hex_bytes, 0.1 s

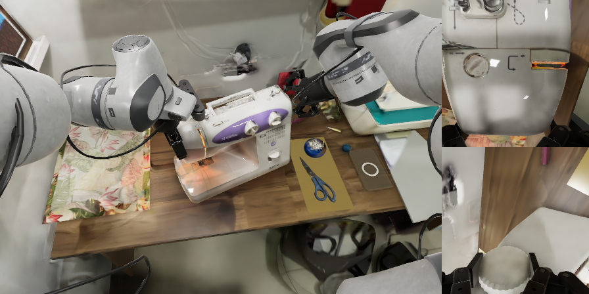R 197 640 630, -55 77 33, 35 57 -75, 60. L -130 653 471, 11 99 4, 43 -1 -90, 84. Camera 867, -1 81 58, 100 1 0

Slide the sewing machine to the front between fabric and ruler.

7F38137F0806809811BE37FF7F57FD7FD80181D7F1
